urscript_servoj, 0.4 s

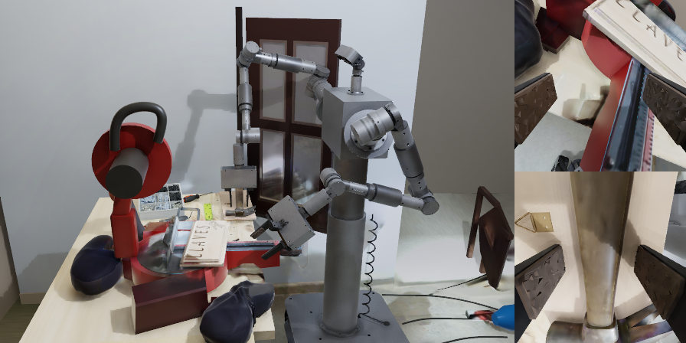R joints 16 82 -27 -92 -72 -42 1, 397 -117 33, 0 -1 -100, -100 6 0, 61. L joints 115 129 -84 -136 9 57 -24, 366 436 132, 78 -1 -63, 31 -87 39, 78. Camera 512 1712 847, -10 -93 -34, -99 10 0
servoj([0.2842, 1.4312, -0.4682, -1.5977, -1.2547, -0.7316, 0.0207]) # right
rq_move(57) # right
servoj([2.0157, 2.2598, -1.4685, -2.3795, 0.1542, 1.0000, -0.4141]) # left
rq_move(0) # left

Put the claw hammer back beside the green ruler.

servoj([0.2836, 1.4314, -0.4682, -1.5977, -1.2556, -0.7303, 0.0207]) # right
rq_move(74) # right
servoj([2.0189, 2.2556, -1.4730, -2.3812, 0.1459, 0.9988, -0.4125]) # left
